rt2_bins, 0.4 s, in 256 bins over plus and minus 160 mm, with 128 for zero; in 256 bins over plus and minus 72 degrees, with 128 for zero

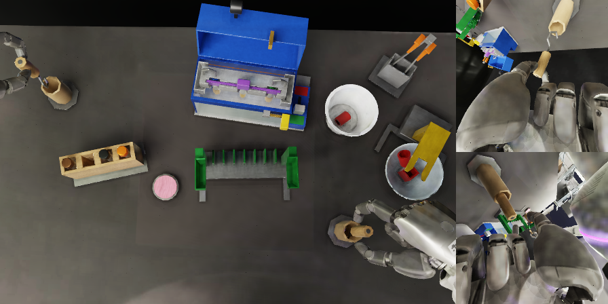R 296 -208 132, -3 67 -74, -100 -3 1, 31, tips -54 -66 200, -50 -105 199, -29 -70 100, -9 -76 95, 9 -85 85. L 553 368 174, 25 -46 -85, 94 33 9, 17, tips -43 84 191, -42 108 192, -23 78 97, -4 79 90, 17 85 83. Camera 302 11 866, 16 1 -99, 4 -100 -1

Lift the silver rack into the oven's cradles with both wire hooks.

0 128 128 128 128 128 128 162 128 128 128 128 128 128 128 128 128 128 128 128 128 128 128 127 128 115 126 128 119 255 128 128 128 128 128 128 128 128 128 128 128 128 128 128 128
